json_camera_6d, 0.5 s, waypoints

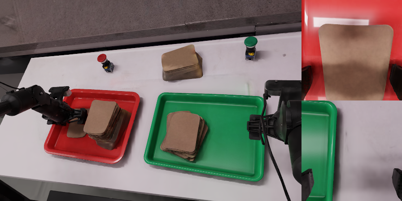R 302 61 564, 36 14 92, 93 1 -36, 99. L -269 75 906, 33 39 86, 94 -5 -34, 99. Camera 716, -31 -48 -82
{"right": {"position": [0.302, 0.061, 0.564], "rotation": [0.059, -0.991, 0.124, 0.932, 0.010, -0.362], "gripper": 0.099}, "left": {"position": [-0.269, 0.075, 0.906], "rotation": [0.089, -0.922, 0.378, 0.941, -0.047, -0.336], "gripper": 0.099}}

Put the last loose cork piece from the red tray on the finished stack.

{"right": {"position": [0.302, 0.061, 0.564], "rotation": [0.064, -0.990, 0.124, 0.928, 0.013, -0.373], "gripper": 0.100}, "left": {"position": [-0.265, 0.079, 0.909], "rotation": [0.094, -0.920, 0.379, 0.942, -0.041, -0.334], "gripper": 0.099}}
